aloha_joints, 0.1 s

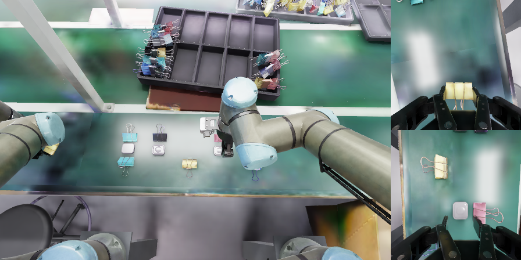R joints 104 -88 129 -131 -90 105, 358 -74 66, 0 0 -100, 100 0 0, 53. L joints 105 -91 132 -133 -92 -63, 343 530 65, 1 -2 -100, -98 20 -1, 52. Camera 81 18 777, 43 1 -90, 2 -100 0
[1.834, -1.580, 2.308, -2.320, -1.598, -1.095, 0.60, 1.819, -1.534, 2.257, -2.290, -1.573, 1.833, 0.60]

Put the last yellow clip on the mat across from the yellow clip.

[1.834, -1.590, 2.304, -2.309, -1.598, -1.095, 0.15, 1.816, -1.543, 2.251, -2.277, -1.573, 1.831, 0.60]
